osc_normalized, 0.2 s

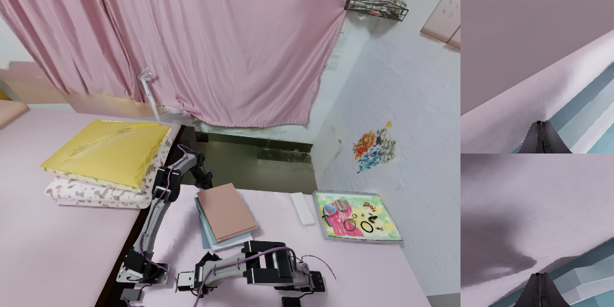R 72 29 22, 58 -8 -81, 53 79 31, 0. L 412 83 13, -36 -60 -72, 0 -77 64, 0. Camera -119 -13 924, 67 0 -74, 4 -100 3

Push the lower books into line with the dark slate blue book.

[0.054, 0.020, 0.012, 0.002, -0.002, 0.001, 1.00, 0.000, 0.000, 0.000, 0.000, 0.000, 0.000, 1.00]
